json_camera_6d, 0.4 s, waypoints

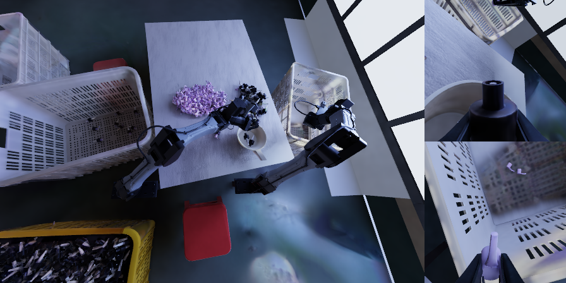R 572 -114 802, 8 -2 100, 87 49 -6, 15. L 224 -89 696, 89 15 44, 33 46 -83, 29. Camera 745, 9 -29 -95
{"right": {"position": [0.572, -0.114, 0.802], "rotation": [0.489, -0.870, -0.057, 0.869, 0.492, -0.060], "gripper": 0.015}, "left": {"position": [0.224, -0.089, 0.696], "rotation": [0.319, -0.877, -0.359, 0.330, 0.458, -0.826], "gripper": 0.029}}

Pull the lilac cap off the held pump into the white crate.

{"right": {"position": [0.611, -0.126, 0.809], "rotation": [0.512, -0.850, -0.127, 0.839, 0.526, -0.142], "gripper": 0.000}, "left": {"position": [0.224, -0.089, 0.692], "rotation": [0.317, -0.876, -0.365, 0.319, 0.460, -0.828], "gripper": 0.000}}
